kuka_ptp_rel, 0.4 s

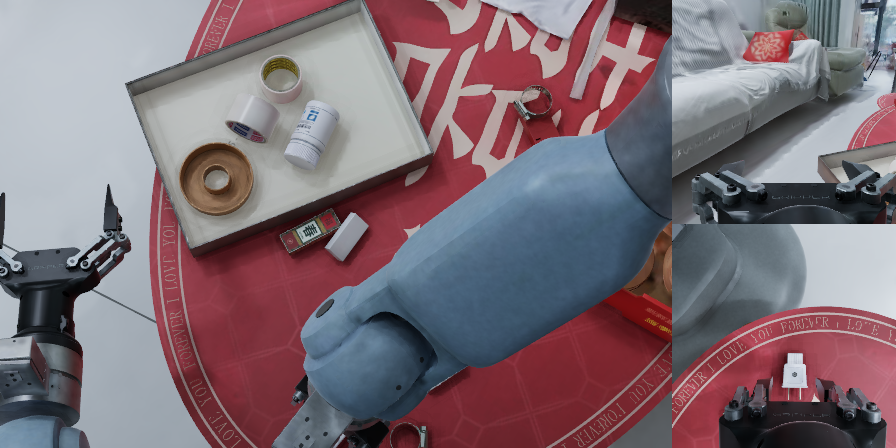R joints 46 73 -104 121 49 -36 -21, 235 -8 47, -9 12 -99, 80 60 0, 48. L joints 73 -80 -31 -114 -8 24 7, 534 198 127, 94 -17 -29, -18 -98 -1, 104. Camera 164 7 1101, 26 -7 -96, -26 -97 0

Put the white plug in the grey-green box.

R: PTP_REL {A1 -1.35, A2 0.76, A3 -0.61, A4 -0.92, A5 -0.32, A6 0.14, A7 0.99}
R: GRIP(48.2)
